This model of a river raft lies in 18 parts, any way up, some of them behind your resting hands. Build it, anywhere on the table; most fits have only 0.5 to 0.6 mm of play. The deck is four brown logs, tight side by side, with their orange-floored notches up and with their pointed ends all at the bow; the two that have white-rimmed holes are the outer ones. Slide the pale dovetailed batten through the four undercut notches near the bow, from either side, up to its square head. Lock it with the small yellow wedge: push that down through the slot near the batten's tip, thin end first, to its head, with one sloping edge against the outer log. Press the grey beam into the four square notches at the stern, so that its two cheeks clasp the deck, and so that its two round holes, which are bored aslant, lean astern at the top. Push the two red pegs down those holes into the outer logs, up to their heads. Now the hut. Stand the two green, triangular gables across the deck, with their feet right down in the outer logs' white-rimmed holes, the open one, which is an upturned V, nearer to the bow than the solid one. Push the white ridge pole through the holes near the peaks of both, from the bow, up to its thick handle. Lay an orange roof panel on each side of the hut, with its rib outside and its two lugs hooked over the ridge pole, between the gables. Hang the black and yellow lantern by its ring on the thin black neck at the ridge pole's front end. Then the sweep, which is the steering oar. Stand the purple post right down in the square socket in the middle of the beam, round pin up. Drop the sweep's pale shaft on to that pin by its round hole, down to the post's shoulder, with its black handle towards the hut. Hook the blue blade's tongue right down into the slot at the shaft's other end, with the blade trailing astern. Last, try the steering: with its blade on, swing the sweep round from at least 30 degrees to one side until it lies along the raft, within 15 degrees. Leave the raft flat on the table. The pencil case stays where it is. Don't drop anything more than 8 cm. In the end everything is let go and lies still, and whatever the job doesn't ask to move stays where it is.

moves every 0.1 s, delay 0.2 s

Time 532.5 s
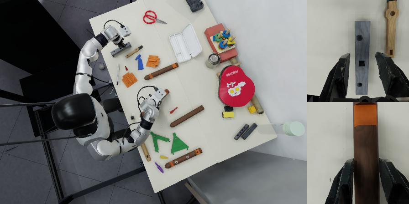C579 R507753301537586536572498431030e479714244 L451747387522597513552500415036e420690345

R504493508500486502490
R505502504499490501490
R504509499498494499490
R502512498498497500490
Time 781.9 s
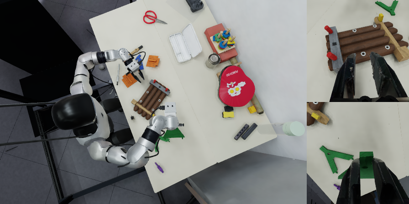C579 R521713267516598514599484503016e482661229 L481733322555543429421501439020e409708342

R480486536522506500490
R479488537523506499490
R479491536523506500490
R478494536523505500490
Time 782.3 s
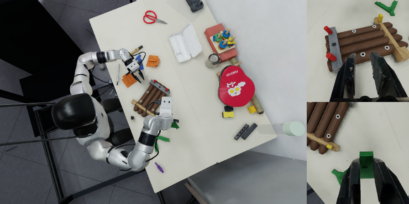C579 R516709277520591536598483489016e484665225 L481733322555543428421501439020e409708342

R478494536524505499490
R479496535524505499490
R479497536525505499490
R480501535525505499490
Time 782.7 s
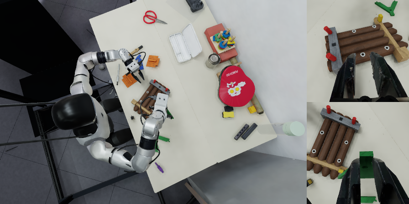C579 R510710287525580554596487476016e486673223 L481733321555543428421501439020e409708342

R481501533525506499490
R483497531526507497490e503556502
R488495528527508496490
R491501524520511495490
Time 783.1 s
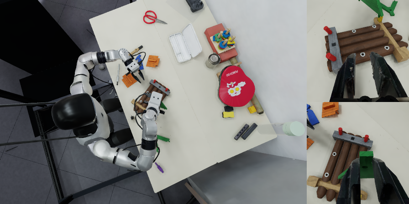C579 R503716297528566570594496467016e488688222 L481733321555543428421501439020e409708342

R496504520513514494490
R495506517507513495490
R498506509504510497490
R499506505504507498490
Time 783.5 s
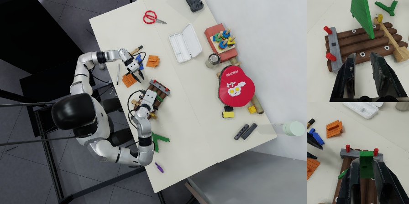C579 R500720305540553575589498454016e487701224 L481733321555543428421501439020e409708342

R500506502503505498490e493519505
R499506503503504499490e493520505
R500502503503504498490
R503501501503504498490
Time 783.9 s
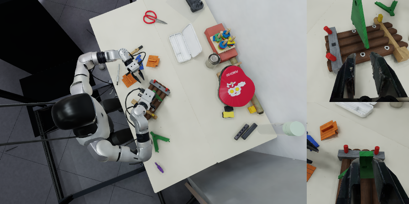C579 R498724306544552573586498449015e485706227 L481733321555543428421501439020e409708342

R502502501503504498490
R500503501503503499490
R500502502503503499490
R500499501503502500490
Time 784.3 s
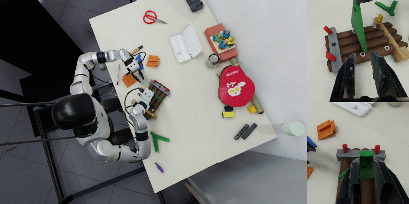C579 R499726306548551571584497446015e484710229 L481733321555543428421501439020e409708342

R500497501503501500490
R500496500503501500490
R500496500503501500490
R500495500503501500490
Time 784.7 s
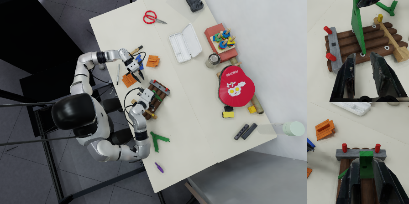C579 R499727307549551571583497445015e483711229 L481733321555543428421501439020e409708342

R499495501
R500495501
R500496501
R500498500
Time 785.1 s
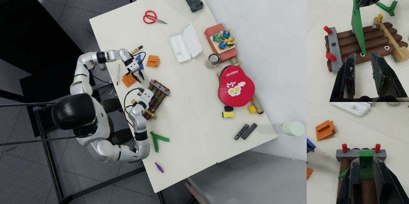C579 R499727307549550571583498444015e483711229 L481733321555543428421501439020e409708342

hold
hold
hold
hold
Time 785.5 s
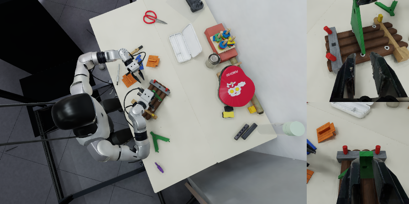C579 R499726307549549572583498444015e483712229 L481733321555543428421501439020e409708342

R499501500499501500490
R497502499499502501490
R497504499
R497505499
R497506500
R497506500
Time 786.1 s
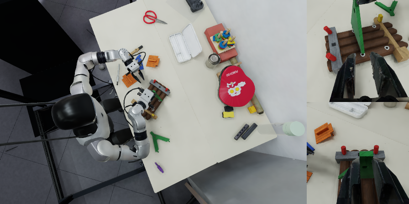C579 R499727306551550570581498442015e483712229 L481733321555543428421501439020e409708342

R498505500
R499505501
R499505501
R499505501
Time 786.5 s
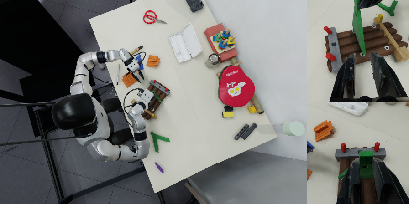C579 R499728306551550570581498442015e482713229 L481733321555543428421501439020e409708342

R499504500
R499503500
R500503500
R499503500
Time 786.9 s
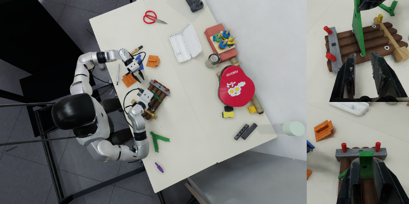C579 R499729306551550570582498442015e482713229 L481733321555543428421501439020e409708342

R499503500
R500502500
hold
hold
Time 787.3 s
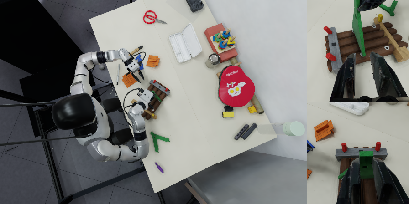C579 R499729306551550570582498442015e482713229 L481733321555543428421501439020e409708342

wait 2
R500503500
R499505500
R500507500
R500508501
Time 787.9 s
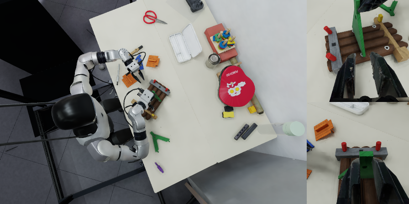C579 R499730306551550570582498442015e482714229 L481733321555543428421501439020e409708342

R500505501
R500503501
R500503500
R500503500
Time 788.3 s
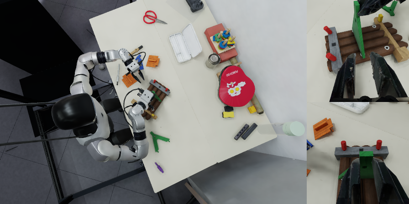C579 R499731307551550570582498442015e481714229 L481733321555543428421501439020e409708342

R499503500
R499503499
R499502499
R499502499
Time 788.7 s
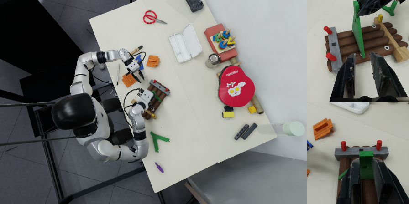C579 R499731307551549570582498442015e481714229 L481733321555543428421501439020e409708342

R499502499
R499502499
R499502499
R499502499
hold
R500501500
R500500500
R500500500500500500515
R500500500500500500515
R500499501501500500512
R502491503503501499500
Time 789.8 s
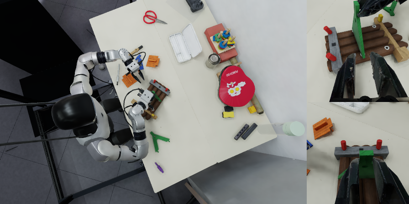C579 R498734306550552569582498443027e481715228 L481733321555543428421501439020e409708342

R503491504503501499500
R502491503503501499500
R502493503
R499493498
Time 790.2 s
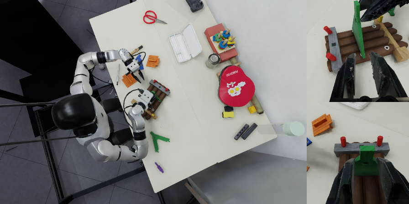C579 R498733307550551570582498442029e481715228 L481733321555543428421501439020e409708342

R495492494
R491491489
R490492488
R490494488
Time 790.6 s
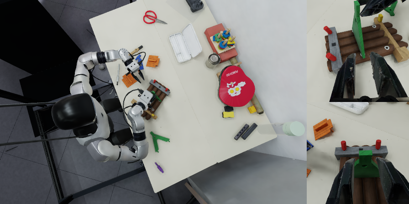C579 R498730305552549570581499442029e481714227 L481733321555543428421501439020e409708342

R493497493
R494499494
R495499494
R494498492
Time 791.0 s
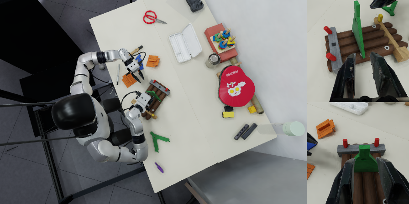C579 R496727302551549571581499442029e481714225 L481733321555543428421501439020e409708342

R495498492
R494498493
R495499494
R496501495
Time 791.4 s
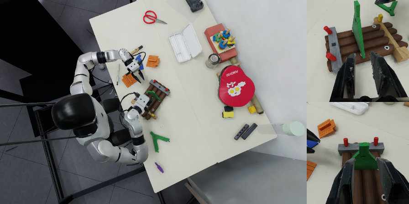C579 R494726300551548571581499442029e481714224 L481733321555543428421501439020e409708342

R498503497
R499503498
R500503498
R499503498
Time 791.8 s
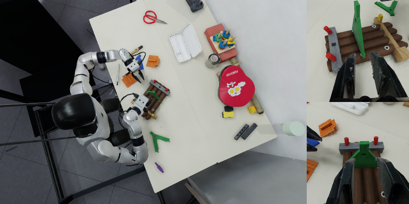C579 R493725299551548571581499442029e481713223 L481733321555543428421501439020e409708342

R499503499
R499502499
R500502499
hold
hold
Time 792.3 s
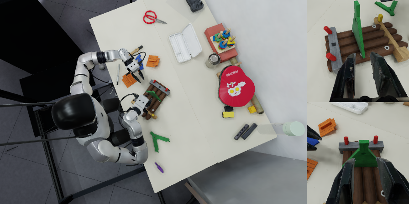C579 R493726299551549571581499442029e481714223 L481733321555543428421501439020e409708342

hold
hold
R501502496495493499511 L497499508500495499500
R501504491491486499511 L494499517499489499500
R502505485488482499506 L491494529499485497500
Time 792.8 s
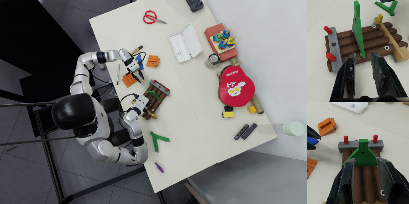C579 R493726299550550571583498444033e482712222 L481734322556544429421500438020e407707342

R500505483488481500500 L491489535498484495500
R499504488492487500500 L495488528499489495500
R499504487493488500500 L494489530499488496500
R500504485492487500500 L492490534499487496500
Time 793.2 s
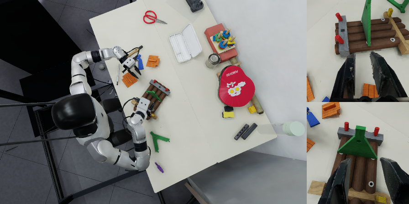C579 R494728293537560571592489462039e483705216 L476734332567543439433500426020e401706341

R505503483492489498500 L491492534499487497500
R505503481491486498500 L493490532499486496500
R506505476490484498500 L492491531499484496500
R510507469488482497500 L495492522500488497500
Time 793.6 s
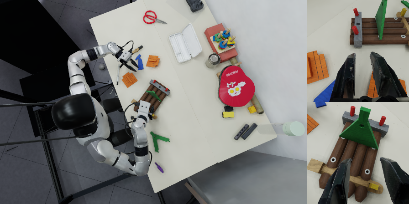C579 R492731288523567570597489479039e482700211 L473733342576541449444500417020e397704340

R509508468488481497500 L500491512500494497500
R508510466488481497500 L502492504501498498500
R507511466488481497500 L501495502
R507511467488480497500 L501496502
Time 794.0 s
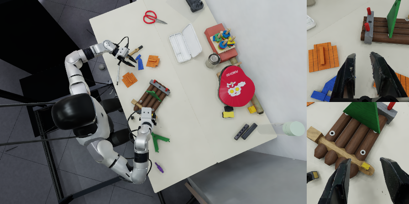C579 R494734276510577563599486502039e480694204 L471732347581539457453500412020e395703340

R507512468488480498500 L501496502
R507513468487480498500 L501498502
R507513469487480497500 L500499502
R507514470487480497500
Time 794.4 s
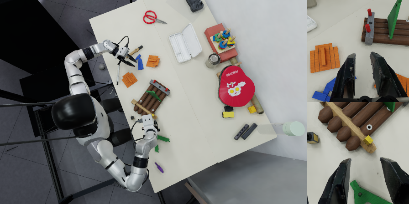C579 R495739265496585552595488528039e477689200 L472731347581539457453501412020e395703340

R507513472488482497500
R507509481491487497500
R506508484492489497500
R505508487492489498500
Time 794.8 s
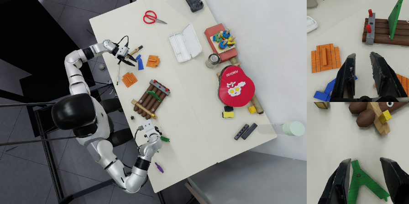C579 R495743256488592538587491549039e476688199 L472731347582539457453501412020e395703340

R505508487492489498500
R505505490494492498500
R505505492496494498500
R504506495496494498500
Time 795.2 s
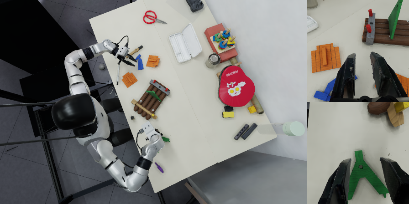C579 R496746253484595529580495560039e477689200 L472731347582539457453501412020e395703340

R504507496496494498500
R504507495495494498500
R504507494495494498500
R504504496497496498500
